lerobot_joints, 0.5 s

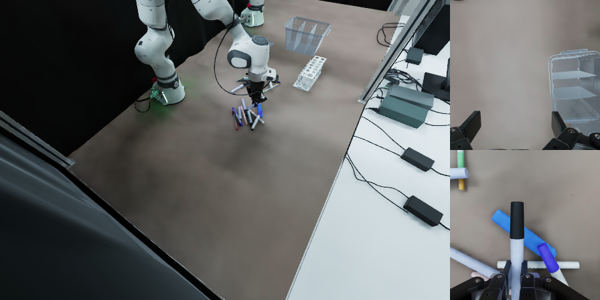R joints 14 15 2 -135 -2 150 -54, 496 -387 66, 0 0 -100, 94 -35 0, 15. L joints 5 -1 -9 -90 4 88 1, 550 524 478, -1 7 -100, -7 -99 -7, 88. Camera 854 -1146 862, -34 44 -83, 83 55 -6
{"right_j1.pos": 13.7, "right_j2.pos": 14.7, "right_j3.pos": 2.0, "right_j4.pos": -135.1, "right_j5.pos": -1.7, "right_j6.pos": 150.3, "right_j7.pos": -54.0, "right_grip.pos": 17, "left_j1.pos": 5.1, "left_j2.pos": -0.8, "left_j3.pos": -8.6, "left_j4.pos": -89.6, "left_j5.pos": 4.2, "left_j6.pos": 88.4, "left_j7.pos": 1.1, "left_grip.pos": 100}

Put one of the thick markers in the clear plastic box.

{"right_j1.pos": 19.7, "right_j2.pos": 1.5, "right_j3.pos": 9.2, "right_j4.pos": -130.6, "right_j5.pos": 5.8, "right_j6.pos": 138.2, "right_j7.pos": -50.0, "right_grip.pos": 0, "left_j1.pos": 5.1, "left_j2.pos": -0.8, "left_j3.pos": -8.6, "left_j4.pos": -89.6, "left_j5.pos": 4.2, "left_j6.pos": 88.4, "left_j7.pos": 1.1, "left_grip.pos": 100}
